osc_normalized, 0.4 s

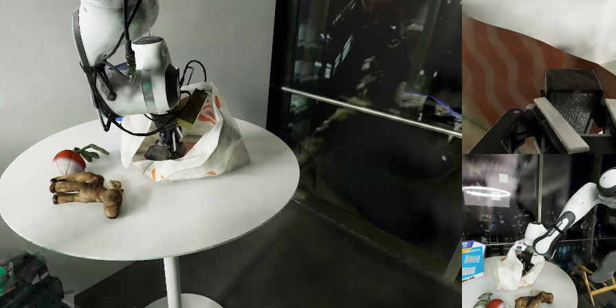R 625 89 63, 29 6 -95, -94 -17 -30, 47. Camera -59 -393 481, 82 35 -45, 41 -91 3

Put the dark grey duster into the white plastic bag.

[0.000, 0.000, 0.000, 0.000, 0.000, 0.000, 0.72]
